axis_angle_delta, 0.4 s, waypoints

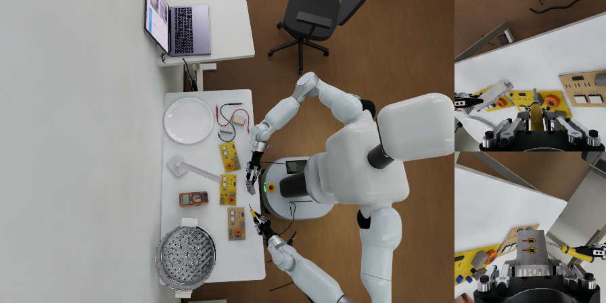R 405 5 114, 27 90 -35, -52 44 73, 44. L 400 180 154, 35 -62 -71, 46 77 -45, 17. Camera 544 132 1452, -1 -23 -97, -100 6 0

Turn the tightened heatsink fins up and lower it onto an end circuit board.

right position: -1.0 0.3 2.0; rotation: 0.14 -0.82 0.55 26.1; gripper: 0.0
left position: -0.1 -0.7 0.2; rotation: -0.21 0.61 0.76 18.9; gripper: 0.2
